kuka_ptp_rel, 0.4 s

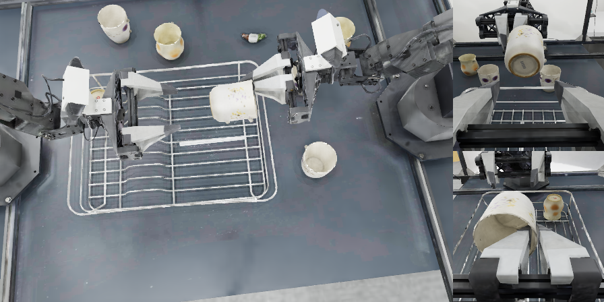R joints -6 -13 61 -3 -42 2, 20 -68 213, 2 99 -14, 100 -2 0, 5. L joints -5 -6 60 -4 -51 4, -13 61 208, 1 -100 -4, -100 -1 -2, 61. Camera -298 -9 794, 33 -2 -94, -11 -99 -2

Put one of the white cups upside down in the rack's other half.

R: PTP_REL {A1 0.13, A2 4.84, A3 -1.50, A4 0.49, A5 -6.47, A6 -0.19}
R: GRIP(0.0)
L: PTP_REL {A1 -0.05, A2 -0.13, A3 0.00, A4 -0.31, A5 0.11, A6 0.24}
L: GRIP(62.2)
